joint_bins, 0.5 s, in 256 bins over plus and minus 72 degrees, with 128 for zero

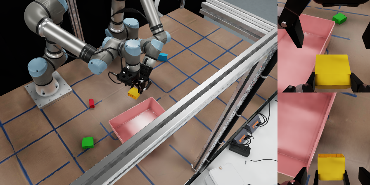R joints 112 -73 89 -106 -91 97, 507 -27 212, 0 -1 -100, -96 -27 0, 88. L joints -97 -103 -123 -24 49 60, 496 7 157, 19 -68 -71, -96 -27 1, 61. Camera 1143 -543 1172, -48 42 -77, 65 76 1

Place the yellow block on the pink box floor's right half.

129 131 134 119 128 129 255 128 128 128 128 128 128 122
